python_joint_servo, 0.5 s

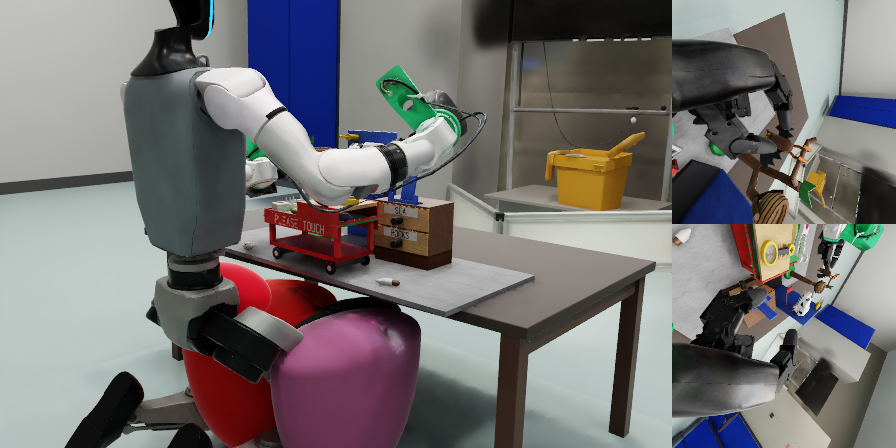R joints -21 -43 -6 18 21 -21 33, 323 -176 290, 12 90 -41, 68 22 70, 59, tips -1 50 135, -3 119 128, -42 41 60. L joints -16 20 -20 7 -41 -5 89, 371 229 190, 100 3 2, 3 -100 -2, 26, tips 4 -69 129, 1 -103 125, -42 -40 59. Camera -521 -933 352, 66 72 -20, 74 -67 0
right.servo_j([-0.375, -0.748, -0.109, 0.316, 0.358, -0.373, 0.574])
right.gripper.move(0.059)
right.move_thumb(-0.001, 0.050, 0.135)
right.move_index(-0.003, 0.119, 0.128)
right.move_middle(-0.042, 0.041, 0.060)
left.servo_j([-0.278, 0.351, -0.343, 0.126, -0.711, -0.090, 1.557])
left.gripper.move(0.026)
left.move_thumb(0.004, -0.069, 0.129)
left.move_index(0.001, -0.103, 0.125)
left.move_middle(-0.042, -0.040, 0.059)

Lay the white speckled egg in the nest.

right.gripper.move(0.065)
right.move_thumb(-0.001, 0.051, 0.135)
left.servo_j([-0.164, 0.278, -0.254, -0.028, -0.601, 0.009, 1.526])
left.gripper.move(0.033)
left.move_index(0.001, -0.102, 0.125)
